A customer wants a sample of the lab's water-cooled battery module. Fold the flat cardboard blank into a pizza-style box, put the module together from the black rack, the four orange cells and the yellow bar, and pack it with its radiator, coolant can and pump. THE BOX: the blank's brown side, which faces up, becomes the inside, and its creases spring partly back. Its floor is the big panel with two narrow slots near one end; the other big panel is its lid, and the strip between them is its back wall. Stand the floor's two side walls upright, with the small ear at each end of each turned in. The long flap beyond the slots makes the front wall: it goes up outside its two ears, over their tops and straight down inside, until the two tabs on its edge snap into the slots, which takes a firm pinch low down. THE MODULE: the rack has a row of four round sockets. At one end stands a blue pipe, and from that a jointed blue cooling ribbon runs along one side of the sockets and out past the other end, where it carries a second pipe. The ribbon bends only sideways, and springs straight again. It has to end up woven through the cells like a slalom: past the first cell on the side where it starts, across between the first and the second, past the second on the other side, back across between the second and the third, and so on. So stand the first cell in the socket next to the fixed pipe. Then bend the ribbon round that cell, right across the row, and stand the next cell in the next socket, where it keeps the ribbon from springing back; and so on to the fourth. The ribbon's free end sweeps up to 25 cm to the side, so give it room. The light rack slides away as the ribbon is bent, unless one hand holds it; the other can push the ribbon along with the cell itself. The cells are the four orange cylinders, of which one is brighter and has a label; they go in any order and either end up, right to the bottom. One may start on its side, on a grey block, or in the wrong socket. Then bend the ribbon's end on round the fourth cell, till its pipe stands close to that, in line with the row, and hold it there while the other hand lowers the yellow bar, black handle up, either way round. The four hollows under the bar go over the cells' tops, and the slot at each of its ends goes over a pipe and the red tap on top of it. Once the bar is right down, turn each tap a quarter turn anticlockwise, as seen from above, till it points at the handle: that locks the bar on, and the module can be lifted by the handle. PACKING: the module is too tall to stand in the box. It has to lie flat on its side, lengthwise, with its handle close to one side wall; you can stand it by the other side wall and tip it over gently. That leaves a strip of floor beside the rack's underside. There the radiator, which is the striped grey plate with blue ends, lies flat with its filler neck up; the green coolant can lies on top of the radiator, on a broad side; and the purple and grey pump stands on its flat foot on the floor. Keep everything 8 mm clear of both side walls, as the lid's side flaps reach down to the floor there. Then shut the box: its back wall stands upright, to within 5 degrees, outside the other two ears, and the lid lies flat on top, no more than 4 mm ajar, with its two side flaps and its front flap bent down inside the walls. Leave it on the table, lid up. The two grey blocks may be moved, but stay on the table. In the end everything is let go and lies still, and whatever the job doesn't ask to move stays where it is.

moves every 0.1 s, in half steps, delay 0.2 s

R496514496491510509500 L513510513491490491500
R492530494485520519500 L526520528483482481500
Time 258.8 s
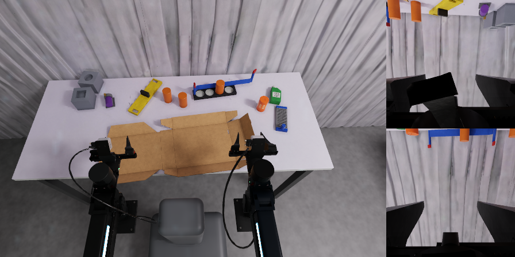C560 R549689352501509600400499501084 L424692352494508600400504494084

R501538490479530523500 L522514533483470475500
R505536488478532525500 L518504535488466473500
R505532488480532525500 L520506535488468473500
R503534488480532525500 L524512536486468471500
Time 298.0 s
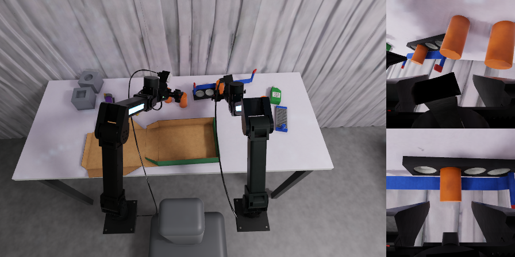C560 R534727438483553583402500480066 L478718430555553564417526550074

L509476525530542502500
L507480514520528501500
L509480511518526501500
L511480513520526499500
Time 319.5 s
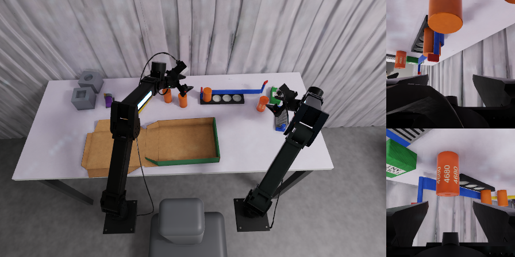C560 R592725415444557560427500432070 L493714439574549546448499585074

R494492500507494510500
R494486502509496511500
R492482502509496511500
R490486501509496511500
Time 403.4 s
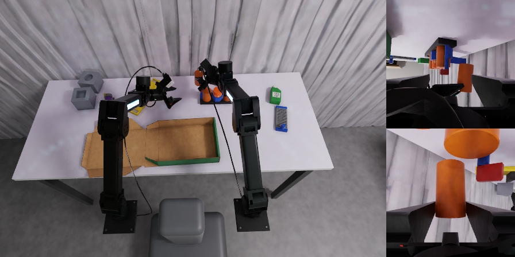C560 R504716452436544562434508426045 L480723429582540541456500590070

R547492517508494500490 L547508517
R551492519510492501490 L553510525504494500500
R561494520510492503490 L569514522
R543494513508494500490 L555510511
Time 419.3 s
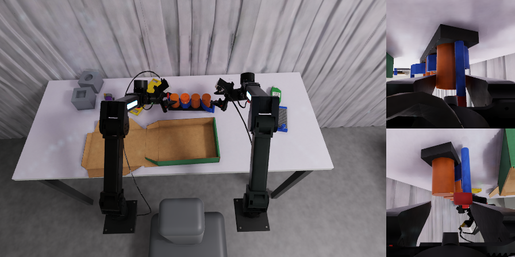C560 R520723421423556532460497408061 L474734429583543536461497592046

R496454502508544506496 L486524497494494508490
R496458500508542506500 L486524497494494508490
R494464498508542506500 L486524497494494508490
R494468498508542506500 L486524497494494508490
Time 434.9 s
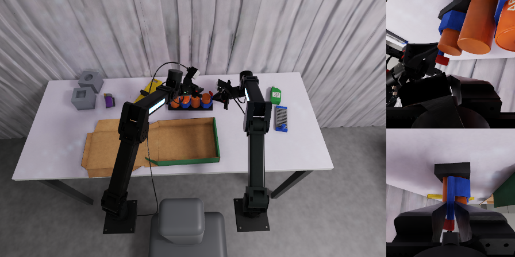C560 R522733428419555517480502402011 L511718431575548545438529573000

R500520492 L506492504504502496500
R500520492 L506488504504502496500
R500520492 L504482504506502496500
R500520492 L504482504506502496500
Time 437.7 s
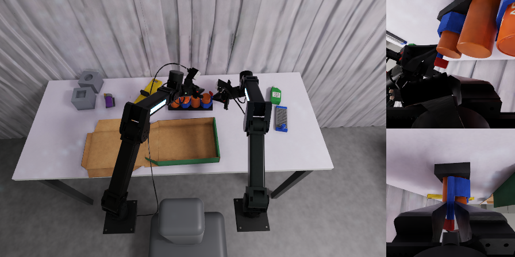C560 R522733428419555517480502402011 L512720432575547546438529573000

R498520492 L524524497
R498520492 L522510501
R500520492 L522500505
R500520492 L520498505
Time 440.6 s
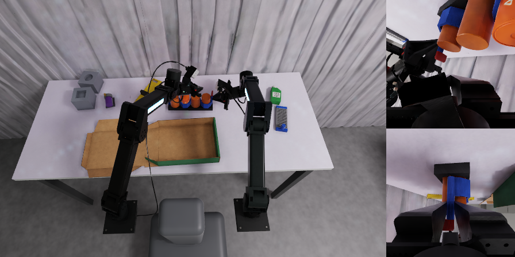C560 R522733428419555517480502402011 L510716432576546546439529574000

R498520494
R498520494
R498520494 L500500530500490502514
R498520494 L502500562498478504507
R498520494 L498508564496474506500
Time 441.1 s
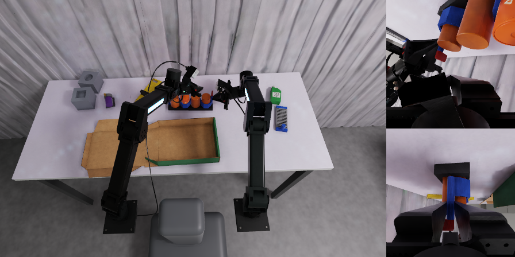C560 R522733428419555517480502402011 L510715432576546546438528573002

R498520494 L479522545492468507500
R498520494 L462522536492462507500
R498520494 L442516529494458508509
R498520494 L429512520496456508509
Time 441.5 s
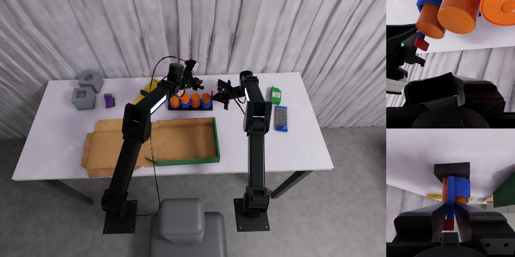C560 R522733428419555517480502402011 L507716444564549559424526560005

R498520494 L423502517500456508509
R498520494 L421498517502456508505
R498520494 L423500515500456508507
R498520494 L425502513498456506506
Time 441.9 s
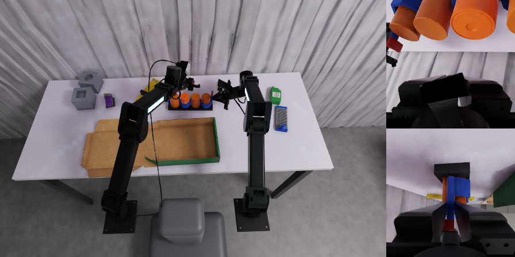C560 R522733428419555517480502402011 L496718446547554570412523541016

R498520494 L423504513498456506508
R498522494 L421504513500456508505
R498520494 L419504511500456508507
R498520494 L419504509500456508505
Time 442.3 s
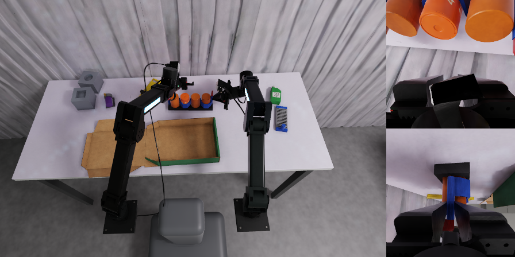C560 R522733428419555517480502402011 L481719448522557579403518513026

R498520494 L419504509498456508507
R498520494 L417506507498456508505
R498520494 L419506507498456508508
R498520494 L420510505497456510506
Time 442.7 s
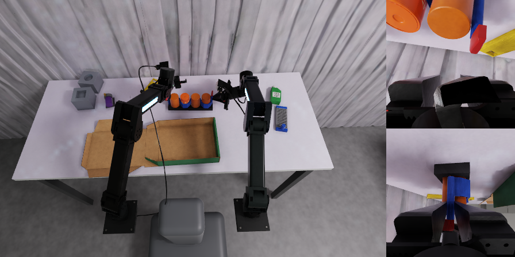C560 R522733428419555517480502402011 L468719450501558581401514491033

R498522494 L420514503495456510507
R498520494 L418516503495454510505
R498520494 L418516499495454510507
R498520494 L418518497495456510506
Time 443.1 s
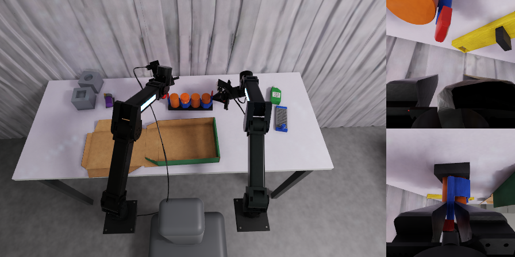C560 R522733428419555517480502402011 L453720452475559577407508463043

R498520494 L433536478495458510507
R498520494 L448548463496460508505
R498520494 L470540468498472506500
R498520494 L486534469498482506500
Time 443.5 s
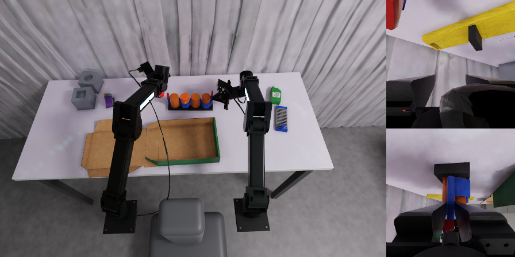C560 R522733428419555517480502402011 L441723451456558568418503444051

R498520494 L490530471500484504500
R498520494 L492526471500486504500
R498520494 L491516477502486504500
R498520494 L491512481502488504500
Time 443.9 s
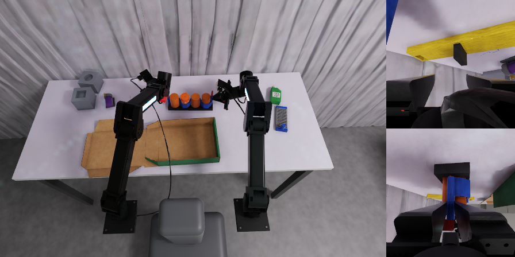C560 R522733428419555517480502402011 L439730445448559562424500435052

R498520494 L491508485502490504500
R498520494 L491508485502492504500
R498520494 L493506488504492504500
R498520494 L493506488504490504500
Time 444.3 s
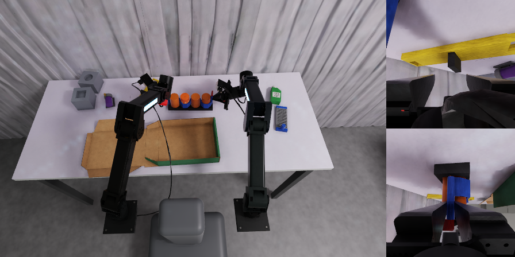C560 R522733428419555517480502402011 L438734442445559559427500432052

R498520494 L493504488502490504500
R498520494 L493502492502492504500
R498520494 L493504492500494504500
R498520494 L492502494500496504500
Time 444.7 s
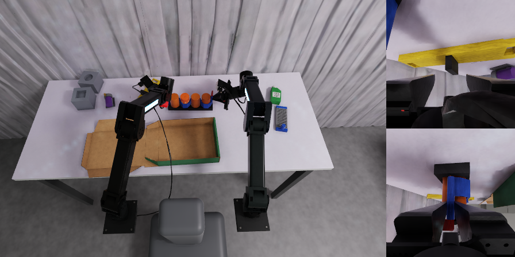C560 R522733428419555517480502402011 L438735440444558558428501430052

R498520494 L492502494500496506500
R500520494 L494500496500496506500
R498520494 L494500498
R498520494 L494500496
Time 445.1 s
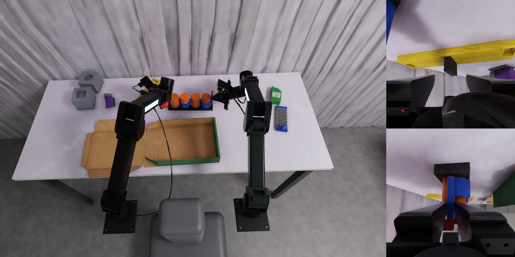C560 R522733428419555517480502402011 L438735440443558558429500430052

R498520494 L492502496
R498520494 L492502496
R498520494 L492502496
R498520494 L492502496
R498520494 L492502496
R498520494 L496504496
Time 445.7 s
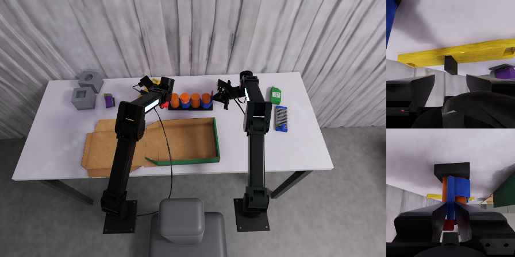C560 R522733428419555517480502402011 L438734440442558558429500429052

R498520494 L498504498
R498520494
R498520494
R498520494
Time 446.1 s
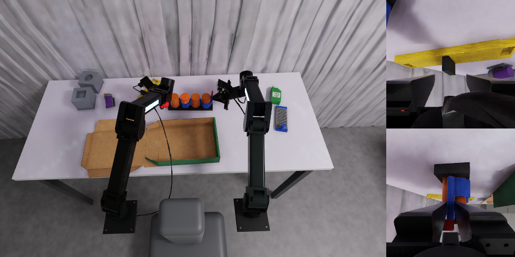C560 R522733428419555517480502402011 L437735440441557557430499429052

R498520494 L483516515
R498520494 L468532532
R498520494 L462538538
R500520494 L464536536
R500520494 L478524529
R498520494 L489518521
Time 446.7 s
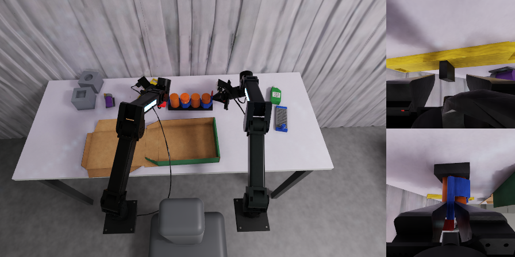C560 R522733428419555517480502402011 L431741445440557556431498428052

R498520494 L495510514500504498460
R498520494 L500504508500504498460
R498520494 L502502504500504498462
R498520494 L502502502500502498480
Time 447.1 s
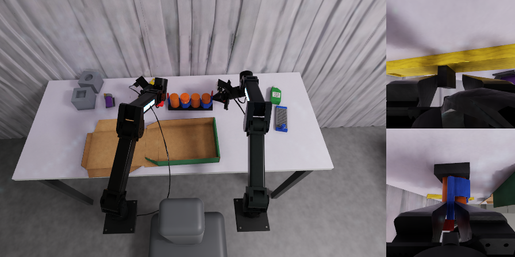C560 R522733428419555517480502402011 L428743448440557556431498428030

R498520494 L502502502500502498487
R498520494 L500502500500502498487
R498520494 L500502500500502498487
R498520494
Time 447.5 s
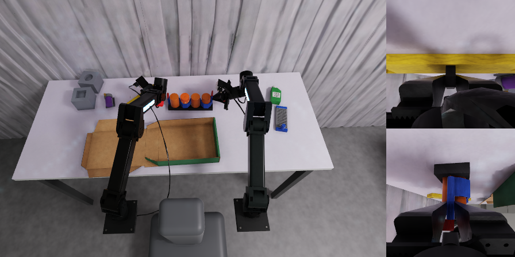C560 R522733428419555517480502402011 L429744448441557557430499428014

R498520494 L502502502
R498520494 L502504502
R498520494 L504490500
R498520494 L504476498
R498520494 L506444494
R498520494 L508412493
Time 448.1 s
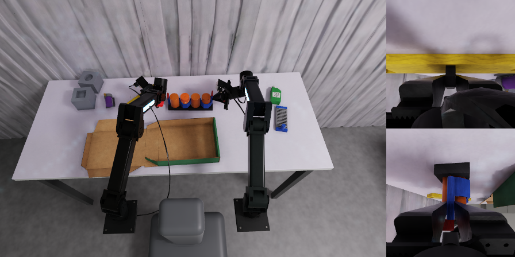C560 R522733428419555517480502402011 L429743448441557557430499429014

R498520494 L520394493504504500490
R498520494 L531398490504508500490
R498520494 L551416483502520502490
R498520494 L569426480500534502490
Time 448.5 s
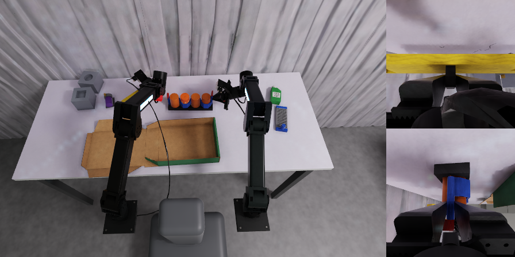C560 R522733428419555517480502402011 L431729446443558558428499430014

R498520494 L585430483502542500490
R498520494 L589428487506544498490
R498520494 L583440489506540498490
R498520494 L577454489504538498490
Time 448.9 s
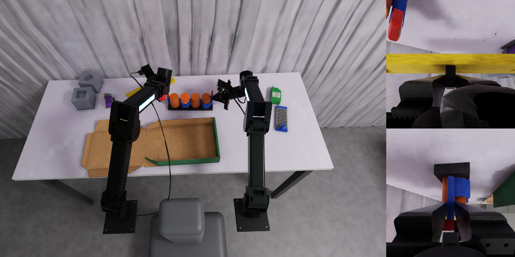C560 R522733428419555517480502402011 L444717441455558568416498446014

R498520494 L555468491504528500490
R498520494 L559476492506530500490
R500520494 L569480488506534498490
R498520494 L557480493506528498490
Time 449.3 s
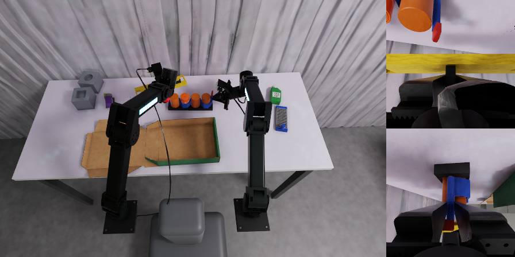C560 R522733428419555517480502402011 L459712437473559576405497468014

R498520494 L562482494506530496490
R500520494 L569488490506532496490
R498520494 L555488493506526498490
R498520494 L562486496508524496490
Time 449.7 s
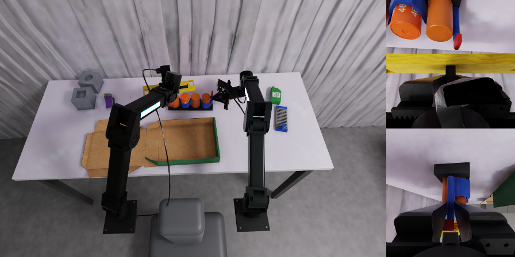C560 R522733428419555517480502402011 L469712434486559580401498484014

R498520494 L564486498508522496490
R498520494 L548484501506514496490
R498520494 L546490503504508498490
R498520494 L544490507504504498490
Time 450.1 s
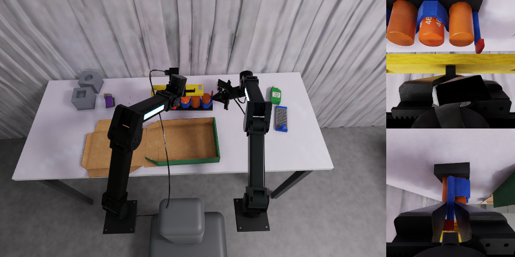C560 R522733428419555517480502402011 L479713432497558581400498498014

R498520494 L538492504
R500520494 L524490503
R498520494 L520488505
R498520494 L520488507504498496490
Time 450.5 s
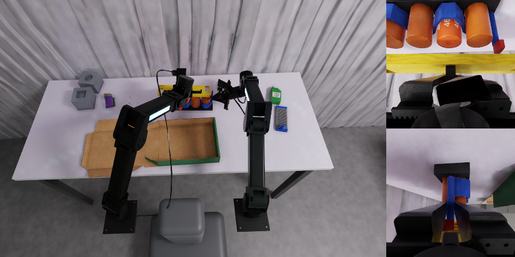C560 R522733428419555517480502402011 L487714431500558581400498502014

R498520494 L518488507504498496490
R498520494 L520490503
R498520494 L518488505
R498520494 L518488505
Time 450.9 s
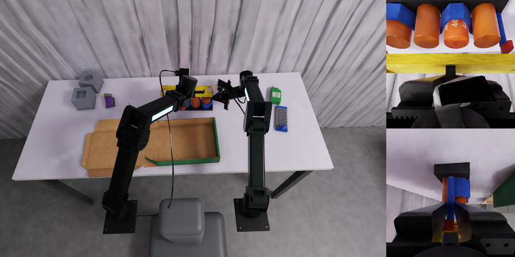C560 R522733428419555517480502402011 L490714432500558581400499501014

R500520494 L518488505
R498520494 L514490505
R498520494 L508488506
R498520494 L502488506
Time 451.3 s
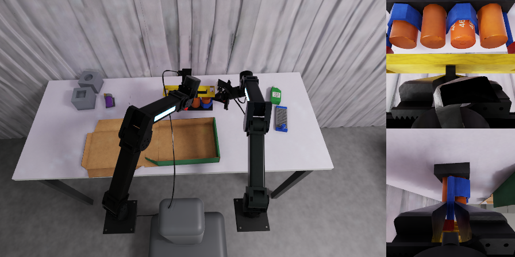C560 R522733428419555517480502402011 L493714431500558581400499501014

R498520494 L502486506
R498520494 L502486506
R498520494 L502486506
R498520494 L502486506
R498520494 L502486506
R500520494 L502488506
R498520494 L502490504
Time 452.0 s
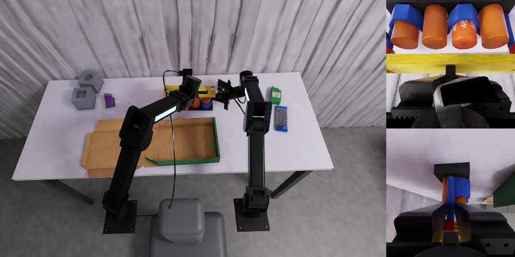C560 R522733428419555517480502402011 L493714432500558581400499501014

R498520494 L502492502
R500520494 L500494502
R498520494 L500494502
R498520494 L502494502
R498520494 L502494502
R498520494 L502494502
R498520494 L500494502
R498520494 L500496502
R500520494
R498520494 L502496500
R498520494 L500496500
R498520494 L500496502
R498520494 L500496500
R498520494 L500496500
R500520494
R498520494 L500496500
R498520494 L500504498504498500490
R498520494 L502514494504496502490
R498522494 L502518496
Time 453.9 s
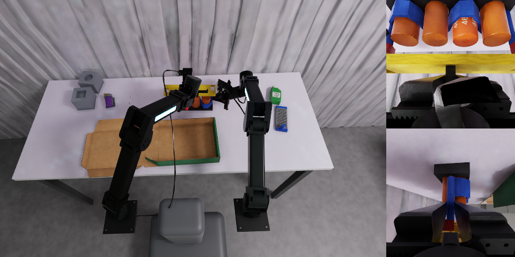C560 R522733428419555517480502402011 L493714432500557582400499500014

R498520494 L504522498
R498520494 L502528500
R498520494 L500530500
R500516496496500498514 L500524500
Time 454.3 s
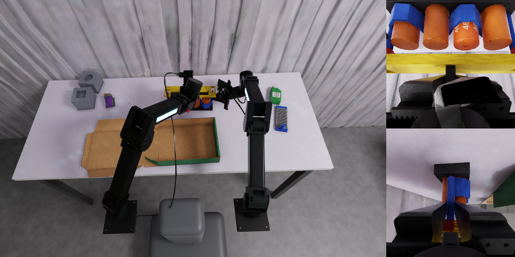C560 R522733428419555517480502402011 L494716431499555583400499499014

R500514496 L500518502
R506504500500500500514 L500512502
R513482509508500506506 L500510500
R538480508512500507500 L500510500
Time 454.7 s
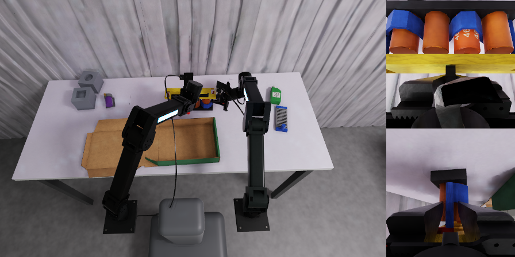C560 R521736427420559515481499402025 L494719432499555583400499499014

R558480506514500507500 L500512498
R564480506513500509500 L498516498
R564480506513500509500 L498518498
R538486502509500509500 L498522498
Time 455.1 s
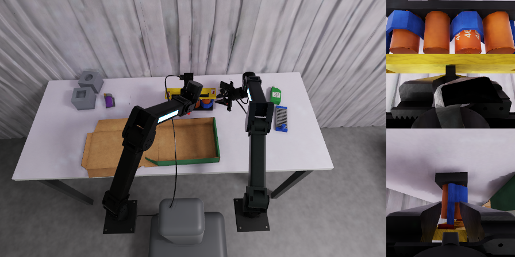C560 R528735428421558518481504402028 L494719432499555584400499499014

R508488500506500508500 L496524498
R496488502503500510500 L496526496
R500480506506500508500 L496524498496500502490
R504478508506500508500 L496528496
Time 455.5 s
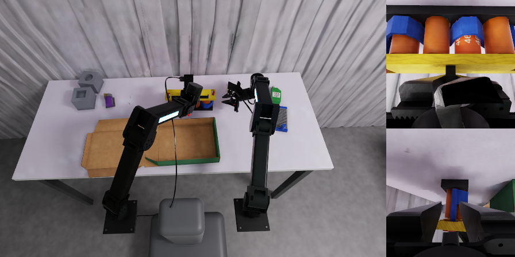C560 R534735427420557519481507402028 L494722431499555583400499499014

R504480508506500508500 L496532494494500504490
R502486504504502508500 L495540488490502505490
R502490502504502508500 L493552482486502507490
R504484506506502508500 L493554482484504507490
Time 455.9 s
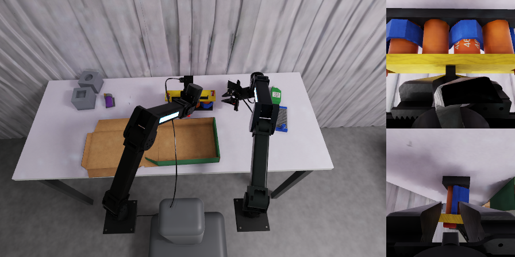C560 R534735427420557519481507402028 L494723431498555584400499499014

R503476510506502508500 L493558480484504507490
R503478510506500508500 L495542482488502505490
R504480508504500508500 L497534484490502505490
R504488502502502508500 L497528488490502505490
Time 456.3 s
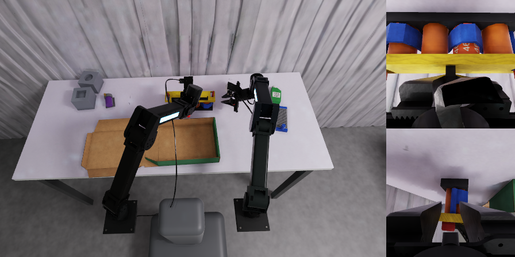C560 R534735428420557520481508402028 L493725431498556583400499498014

R504492500502502508500 L497522490492502504490
R504486506504502508500 L496518492494502504490
R503480510506502506500 L498514494496502502490
R504480508506502506500 L500508496
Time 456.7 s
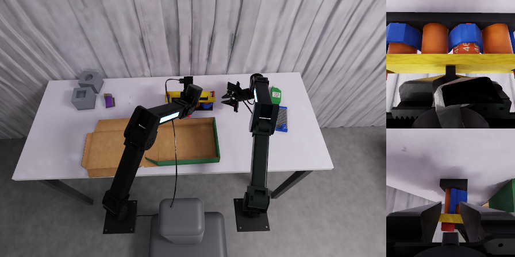C560 R534735427420557519482507402028 L493725431498556583400498498014

R504482506506502506500 L502504498498502500490
R504482508506502506500 L502504498
R506480508506502506500 L502504498
R504480508504502506500 L502504498
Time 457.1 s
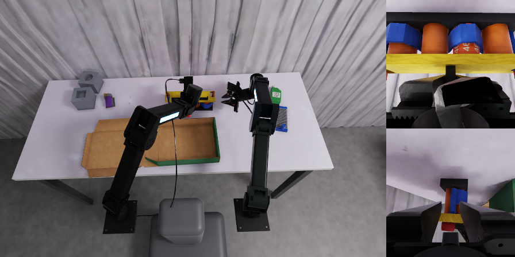C560 R534735427420557519481507402028 L493725431498556583400499499014

R504480508504502508500 L502504498
R504482508504502508500 L502504498
R504486504504500508500 L502504498
R504488504504500508500 L502504498
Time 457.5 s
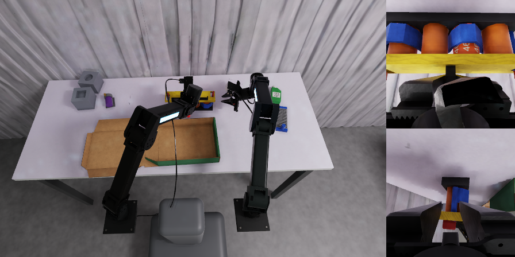C560 R534734428420557520481508402028 L494725431498556583400499499014

R504490504502502508500 L502504498
R504488504502502508500 L502504498
R504488504504502508500 L500504498
R504488504504502508500 L500504498
